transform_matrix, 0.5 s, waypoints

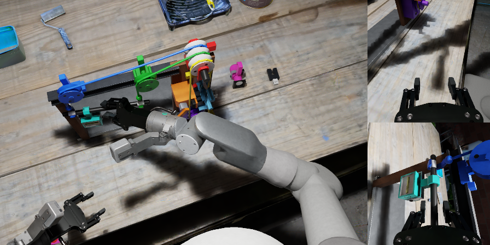R 540 103 254, 63 72 -28, 48 -8 87, 29. L 335 213 154, 34 -84 -42, -93 -36 -2, 48. Camera 119 34 1067, 37 -12 -92, -31 -95 0
right matrix: -0.607 0.484 0.630 0.540 0.687 -0.080 0.723 0.103 0.400 0.871 -0.283 0.254; gripper: 0.029
left matrix: 0.138 -0.931 0.337 0.335 -0.392 -0.364 -0.845 0.213 0.909 -0.015 -0.416 0.154; gripper: 0.048

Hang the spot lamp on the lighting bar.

right matrix: -0.604 0.485 0.633 0.512 0.695 -0.068 0.716 0.098 0.391 0.872 -0.296 0.269; gripper: 0.030
left matrix: 0.139 -0.931 0.337 0.335 -0.392 -0.364 -0.845 0.212 0.909 -0.015 -0.416 0.154
